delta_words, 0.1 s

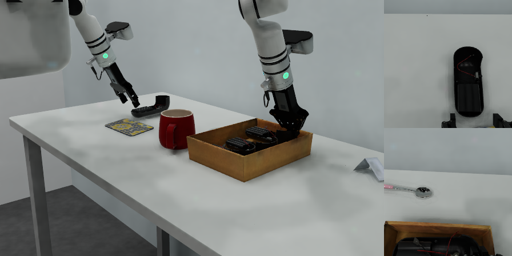R 236 302 962, 32 89 32, 70 0 -71, 6. L -191 302 1284, 36 88 31, 65 1 -76, 62. Camera 362, 0 29 96, 100 0 0

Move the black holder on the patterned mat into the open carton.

R left 2 down 9 tipaway 0 close 6 L right 0 tipaway 0 open 1
